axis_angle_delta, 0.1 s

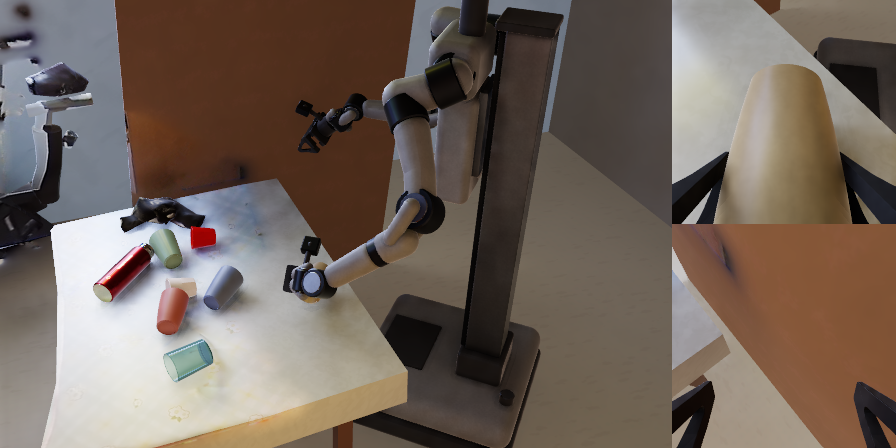R 585 -276 127, 73 -11 -67, 4 -98 21, 89. L 302 284 54, 10 -76 -64, -99 -13 1, 66. Base. Camera -351 1644 1267, 33 -76 -56, -92 -40 0

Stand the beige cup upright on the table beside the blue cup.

right position: 0.0 0.0 0.0; rotation: -0.27 0.90 -0.34 0.1
left position: 0.3 0.4 2.6; rotation: 0.66 -0.74 -0.12 0.7; gripper: 6.3
base: 0.0 0.0 0.0
